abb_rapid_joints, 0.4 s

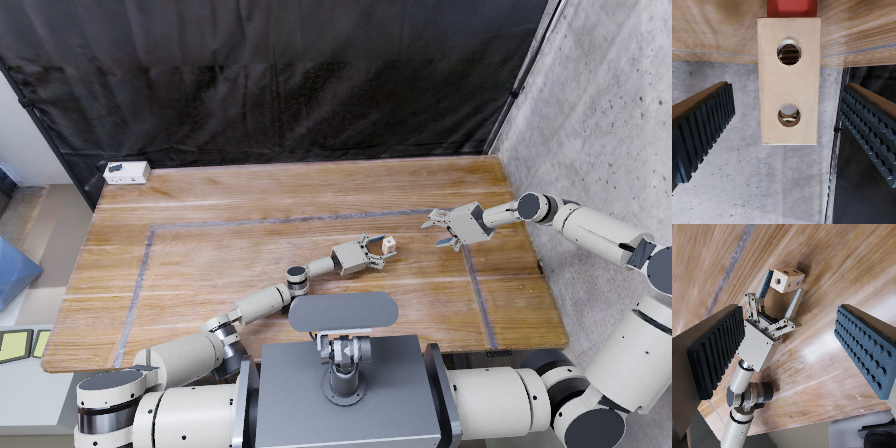R joints 65 66 107 91 -7 34 44, 429 -267 241, 38 39 -84, -60 -60 -54, 55. L joints -134 -118 150 -33 47 -11 118, 514 -181 54, 37 -91 -20, 93 38 -1, 62. Camera -141 25 1130, 57 -4 -82, -6 -100 0
T_ROB_R: MoveAbsJ [64.7,65.8,106.7,90.6,-7.2,34.4,44.0], vmax, fine, tool0;
T_ROB_R: g_MoveTo 54.8;
T_ROB_L: MoveAbsJ [-134.3,-118.3,149.7,-33.0,47.4,-11.3,118.3], vmax, fine, tool0;
T_ROB_L: g_MoveTo 62.2;

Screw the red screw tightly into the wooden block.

T_ROB_R: g_MoveTo 54.9;
T_ROB_L: MoveAbsJ [-134.1,-113.7,154.5,-39.6,48.0,-8.8,112.7], vmax, fine, tool0;
T_ROB_L: g_MoveTo 62.3;
